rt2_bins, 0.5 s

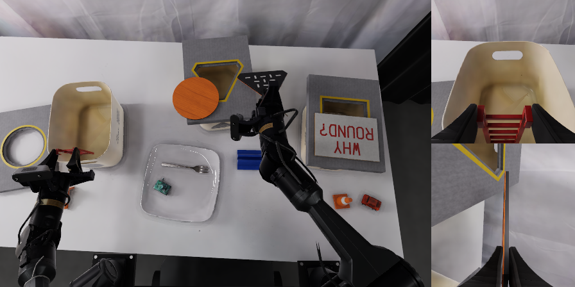R 460 -110 249, 89 -1 -46, 46 5 89, 5. L 301 399 200, 92 14 -36, 13 -99 -5, 48. Camera 148 3 859, 29 2 -96, 4 -100 -1

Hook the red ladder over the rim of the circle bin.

0 128 128 128 128 128 128 255 127 126 113 121 133 126 248
